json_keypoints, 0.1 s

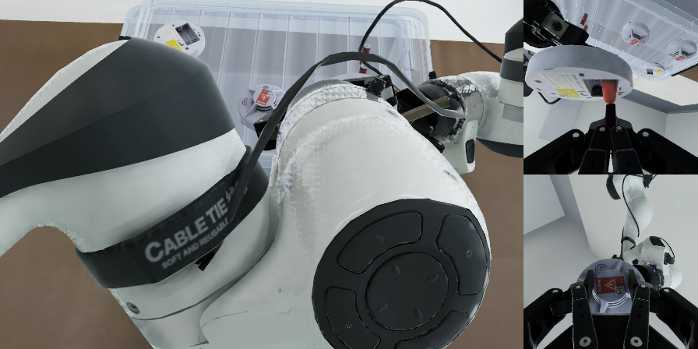R 321 -59 455, -54 72 44, -76 -64 11, 45. L 325 -17 512, 77 5 -63, -27 92 -26, 0. Camera 1 13 910, 50 4 -87, 7 -100 -1
{"right": {"points": [386.4, -145.4, 402.6, 346.1, -38.3, 451.3, 296.5, -80.2, 458.6]}, "left": {"points": [231.9, -23.0, 588.0, 321.9, -7.9, 509.4, 327.4, -26.4, 514.7]}}

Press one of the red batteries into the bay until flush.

{"right": {"points": [387.0, -145.0, 402.0, 331.4, -50.9, 453.0, 312.3, -67.0, 455.8]}, "left": {"points": [234.0, -27.3, 577.5, 323.2, -12.9, 497.8, 328.5, -31.7, 503.0]}}
